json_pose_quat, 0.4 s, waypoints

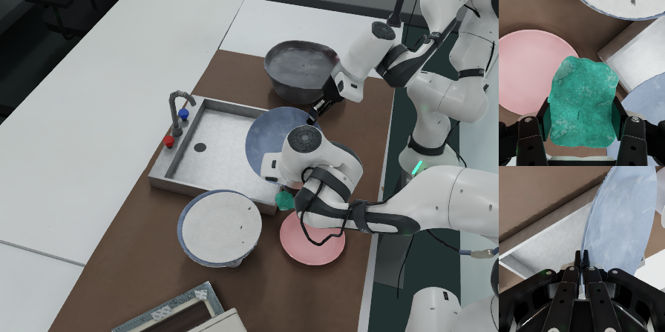R 396 -158 255, 40 17 -90, 36 88 32, 5. L 392 102 207, 6 -25 -97, 78 -60 21, 57. Camera 301 799 1192, 19 -60 -77, -96 -29 0
{"right": {"position": [0.396, -0.158, 0.255], "rotation": [0.182, 0.214, 0.951, 0.129], "gripper": 0.005}, "left": {"position": [0.392, 0.102, 0.207], "rotation": [0.128, 0.893, 0.431, -0.025], "gripper": 0.057}}

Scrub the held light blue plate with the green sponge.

{"right": {"position": [0.398, -0.157, 0.256], "gripper": 0.000}, "left": {"position": [0.432, 0.045, 0.225], "rotation": [0.192, 0.888, 0.409, -0.087], "gripper": 0.016}}
